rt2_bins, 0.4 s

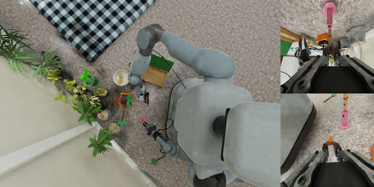R 230 -36 108, -44 57 -70, 90 32 -30, 15. L 247 123 177, 65 -40 -64, 52 85 0, 10. Camera 286 -44 1251, 2 -6 -100, -99 -15 -1

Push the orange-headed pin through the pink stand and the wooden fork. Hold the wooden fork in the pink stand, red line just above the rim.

0 123 151 121 115 150 75 255 128 128 128 128 128 128 255
